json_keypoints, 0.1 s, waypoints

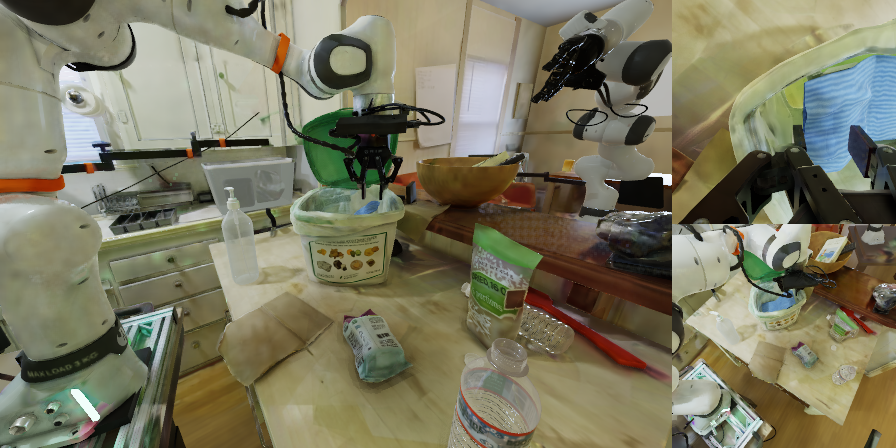R 610 5 240, 2 3 -100, -75 67 0, 36. Camera 283 -509 381, 38 86 -34, 91 -41 -4
{"arm": {"points": [607.3, 1.4, 359.5, 630.9, -13.6, 239.5, 589.1, 23.6, 239.7]}}

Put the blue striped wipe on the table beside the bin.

{"arm": {"points": [615.4, -1.2, 332.0, 640.5, -14.4, 212.1, 597.8, 22.4, 212.3]}}
